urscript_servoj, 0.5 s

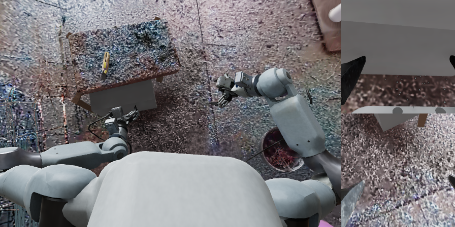R joints -50 40 3 105 -1 -31 -67, 385 -148 269, 9 54 -84, 99 -17 1, 101. L joints 57 -31 48 -111 -73 -27 -54, 314 250 141, 70 8 -71, 26 -95 15, 101. Camera 109 14 1202, 18 1 -98, 7 -100 0
servoj([-0.8806, 0.6907, 0.0525, 1.8375, -0.0147, -0.5354, -1.1675]) # right
rq_move(0) # right
servoj([0.9889, -0.5336, 0.8330, -1.9416, -1.2791, -0.4751, -0.9477]) # left
rq_move(0) # left

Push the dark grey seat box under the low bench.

servoj([0.9925, -0.5433, 0.8226, -1.9286, -1.2647, -0.4850, -0.9485]) # left
